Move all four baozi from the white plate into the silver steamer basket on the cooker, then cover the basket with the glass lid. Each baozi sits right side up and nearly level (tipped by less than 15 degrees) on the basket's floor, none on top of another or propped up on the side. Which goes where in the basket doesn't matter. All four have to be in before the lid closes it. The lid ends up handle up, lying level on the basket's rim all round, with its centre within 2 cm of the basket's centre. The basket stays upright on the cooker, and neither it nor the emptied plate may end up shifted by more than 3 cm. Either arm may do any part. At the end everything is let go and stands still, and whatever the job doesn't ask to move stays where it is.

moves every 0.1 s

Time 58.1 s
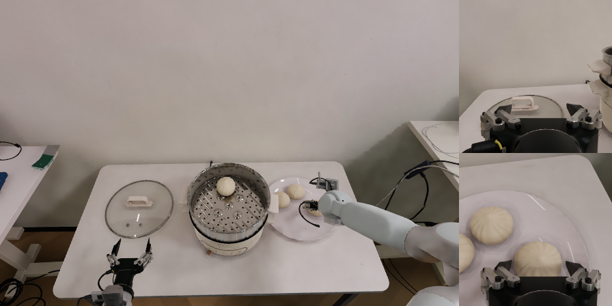C547 R590746401510586549598500480089e615629296 L421710350492525597600507506090e427677187

hold
hold
R499500500500501501461
R499500500500501501461
R500500500500500500470
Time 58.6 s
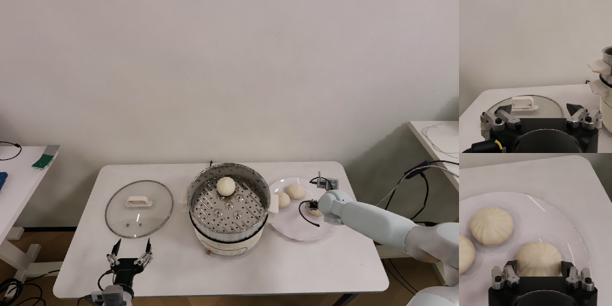C547 R590746401510586549598501479067e615629295 L421710350492525597600507506090e427677187

R500501500500500500483
R500501500500500500484
R500501500500500500484
R500488500
R500476500
R497457502501498500490
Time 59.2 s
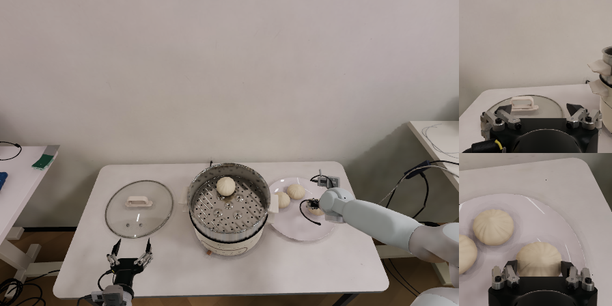C547 R590741400510587548598500480067e616626294 L421710350492525597600507506090e427677187

R494445503501497501490
R487439503501497501490
R482438503502497500490
R471442502502495501490
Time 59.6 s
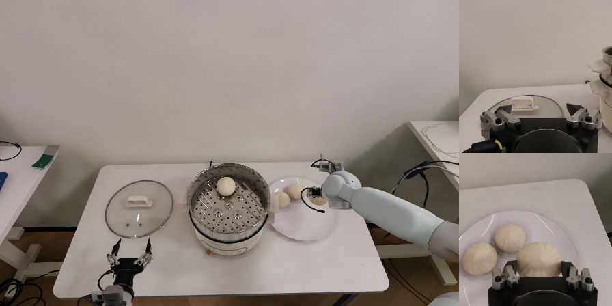C547 R585722399508587548599500484067e620619289 L421710350492525597600507506090e427677187

R465446500502495501490e504490495
R461450499502495500490
R457453498501495501490
R454457498501494501490
